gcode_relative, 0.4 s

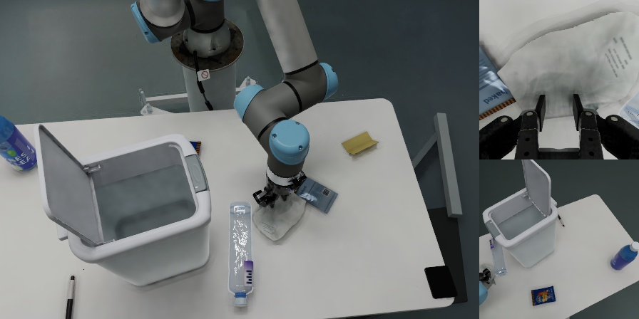R 449 394 17, 0 1 -100, 77 -64 -1, 35. Camera 849 441 979, -43 -16 -89, -37 93 1

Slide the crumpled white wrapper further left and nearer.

G91 G1 X11.1 Y19.9 Z0.5 A0.0 B-0.1 C3.4 S35.5
